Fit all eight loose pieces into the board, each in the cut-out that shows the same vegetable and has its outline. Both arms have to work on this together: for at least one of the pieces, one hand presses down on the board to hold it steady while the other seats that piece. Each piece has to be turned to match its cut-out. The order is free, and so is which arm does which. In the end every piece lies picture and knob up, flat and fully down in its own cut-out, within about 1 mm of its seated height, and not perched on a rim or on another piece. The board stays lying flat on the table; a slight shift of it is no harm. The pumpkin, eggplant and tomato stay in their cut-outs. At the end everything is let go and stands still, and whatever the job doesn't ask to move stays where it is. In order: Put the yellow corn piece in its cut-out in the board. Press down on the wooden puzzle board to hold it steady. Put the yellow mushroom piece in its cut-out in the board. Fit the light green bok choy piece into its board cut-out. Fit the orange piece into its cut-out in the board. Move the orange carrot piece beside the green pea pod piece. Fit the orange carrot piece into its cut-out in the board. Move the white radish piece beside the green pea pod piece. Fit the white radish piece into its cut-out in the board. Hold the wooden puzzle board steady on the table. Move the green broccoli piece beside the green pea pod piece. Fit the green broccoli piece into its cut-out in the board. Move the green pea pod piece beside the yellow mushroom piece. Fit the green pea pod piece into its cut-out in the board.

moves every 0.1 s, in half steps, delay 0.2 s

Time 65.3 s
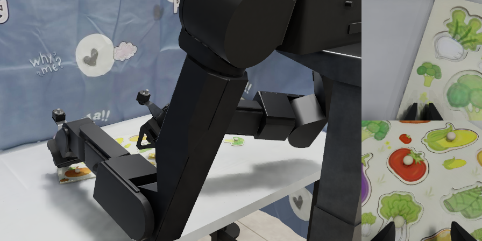C522 R479613502436570533544498590047e582589502 L426623487458572555580500560010e487599395

R526498568502488501500 L505516494
R531502579501490498500 L505516494
R526504568498486499500 L505516494
R524504574500490500500 L505516494
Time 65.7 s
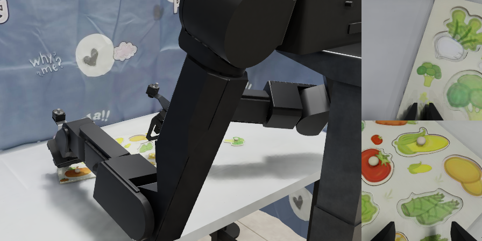C522 R483613512432570523533500595047e591584511 L426623487458572555580500560010e487599395

R531510579500490497500 L505516494
R532512580500488497500 L505516494
R531510579500490497500 L505516494
R531510584501492496500e526472525 L505516494
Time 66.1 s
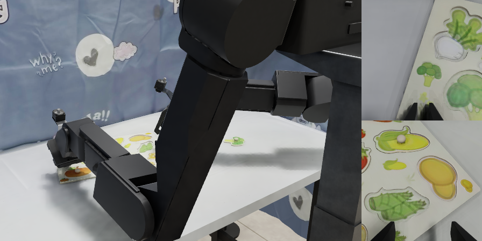C522 R488613524429569515520500598047e599578518 L426623487458572555580500560010e487599395

R529512580498490496500e522472524 L505516494
R527512576497492498500 L505516494
R531512584500492497500 L505516494
R533512583500490497500 L505516494
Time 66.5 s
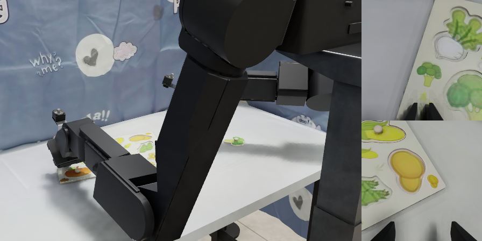C522 R492613537429570508510499600047e603571524 L426623487458572555580500560010e487599395

R532514580498492496500 L505516494
R531518574498494496500 L505516494
R528522562498494496500 L505516494
R524526551498496493500 L505516494
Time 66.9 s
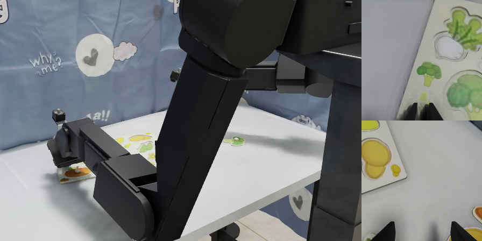C522 R497613551428569500499499600047e604563530 L426623487458572555580500560010e487599395

R522522544498498496500 L505516494
R516516535500498497500 L505516494
R515518527 L505516494
R511516521 L505516494
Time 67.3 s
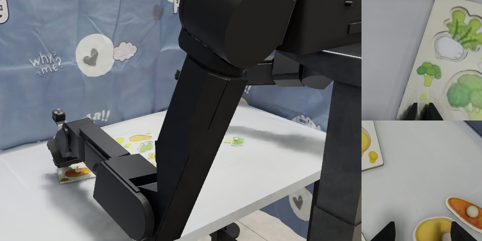C522 R500615558429570497495499600047e603560532 L426623487458572555580500560010e487599395

R509516517 L505516494
R508516516 L505516494
R506514515 L505516494
R506514515 L505516494
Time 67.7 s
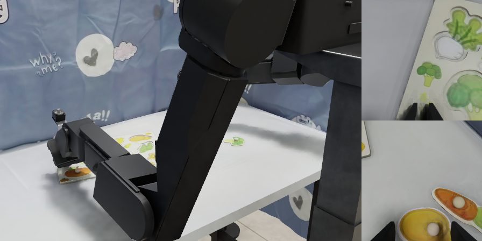C522 R502616562429570498496499600047e602558533 L426623487458572555580500560010e487599395

R504512508 L505516494
R502510504 L505516494
R498508496 L505516494
R498506496 L505516494
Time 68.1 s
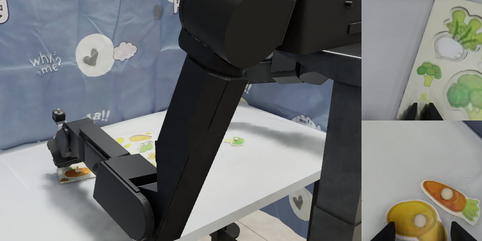C522 R503617564429571498496498600047e602558533 L426623487458572555580500560010e487599395

R498506496 L505516494
R496506495 L505516494
R498506496 L505516494
R495504496 L505516494
R495502496 L505516494
L505516494
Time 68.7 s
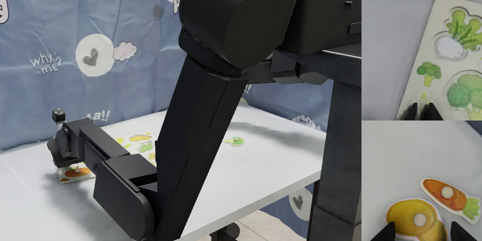C522 R503618564430571498496499600047e601558533 L426623487458572555580500560010e487599395

L505516494
L505516494
L505516494
R494504498 L505516494
R488508496 L505516494
R486508495 L505516494
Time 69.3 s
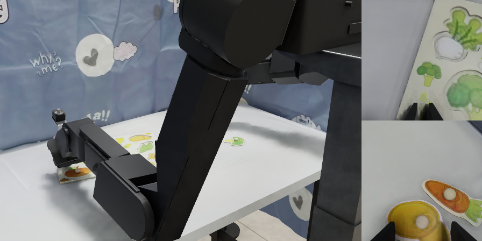C522 R503618563430571498496499600047e601558533 L426623487458572555580500560010e487599395

R488510496 L505516494
R493512502 L505516494
R498514503 L505516494
R499514502498500499484 L505516494
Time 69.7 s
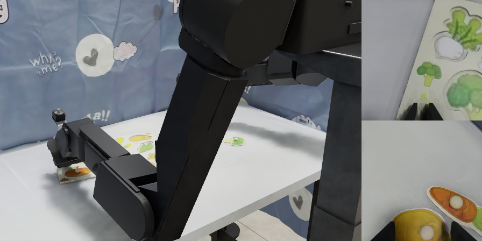C522 R500620563429571498496499600047e598558532 L426623487458572555580500560010e487599395

R497512500498500499484 L505516494
R499508502500500500491 L505516494
R499502502 L505516494
L505516494
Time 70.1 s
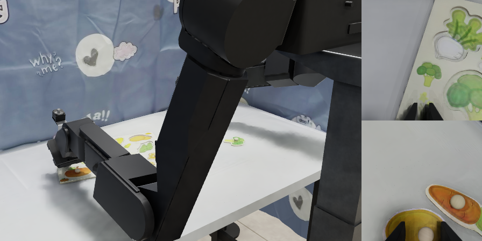C522 R500622563429571497496500600030e597559532 L426623487458572555580500560010e487599395

L505516494
L505516494
L505516494
L505516494
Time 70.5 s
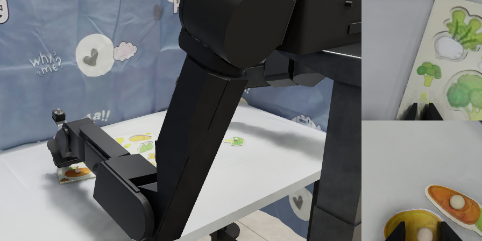C522 R500622563429571497496500600030e596559532 L426623487458572555580500560010e487599395

L505516494
R500500500500500500477 L505516494
R500500500500500500477 L505516494
R500500500500500500488 L505516494
L505516494
L505516494
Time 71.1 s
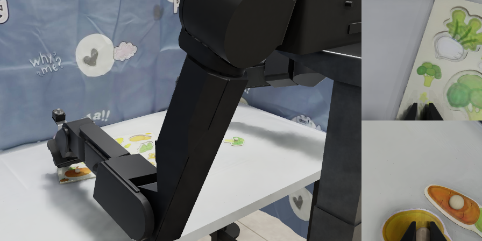C522 R500622563429571497496500600012e597559532 L426623487458572555580500560010e487599395

L505516494
R496478505505500504490 L505516494
R491454508508500506490 L505516494
R480444493505514506490 L505516494
R475446483502530504490 L505516494
R468464450497530508504 L505516494
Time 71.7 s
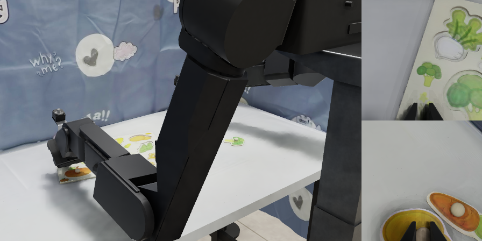C522 R498617565430571504501495600012e598560531 L426623487458572555580500560010e487599395

R464496425494526505490 L505516494
R460506424492528504500 L505516494
R447494427495526506490 L505516494
R449492431496528505504 L505516494
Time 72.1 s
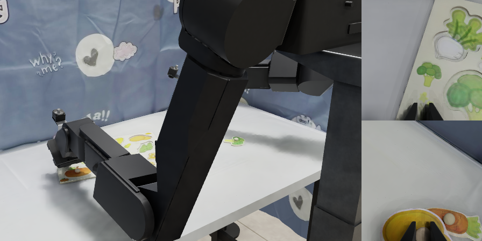C522 R493614559433570523528495596012e598566527 L426623487458572555580500560010e487599395

R456500436495530504500 L505516494
R457504434494530505490 L505516494
R457506437493530502490e442550441 L505516494
R459508438493530502490e436544439 L505516494
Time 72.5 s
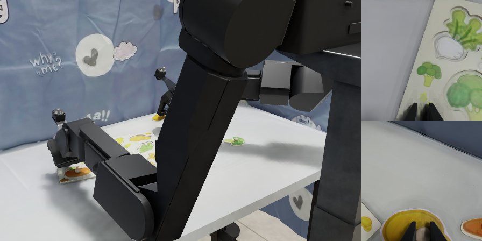C522 R484612550439569539550496586012e589575519 L426623487458572555580500560010e487599395

R461512442492530504490 L505516494
R479516461494518501504 L505516494
R492528471494516498490 L505516494
R500536480495520496500 L505516494
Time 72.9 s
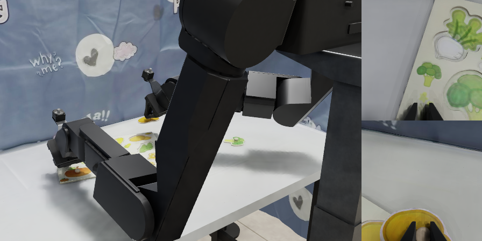C522 R474610540444568548565500576012e577581510 L426623487458572555580500560010e487599395

R496542472494518495504 L505516494
R489532464494512498500 L505516494
R494528475497506498490 L505516494
R505530486 L505516494
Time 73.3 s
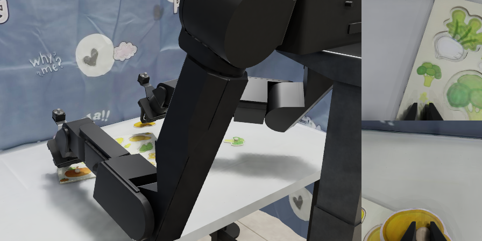C522 R472613537451569554574500567012e571582505 L426623487458572555580500560010e487599395

R510534490496502495504 L505516494
R507532485 L505516494
R502530481496500499490 L505516494
R502530481 L505516494
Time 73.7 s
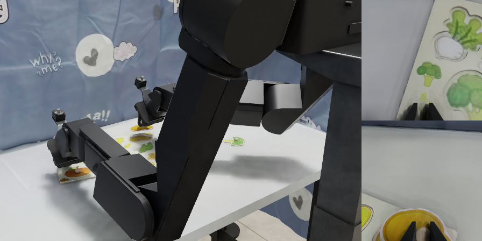C522 R472615537452569554575499567012e569583503 L426623487458572555580500560010e487599395

R507526488497500498504 L505516494
R509522492497502498490 L505516494
R509518492 L505516494
R507518490e504502501 L505516494
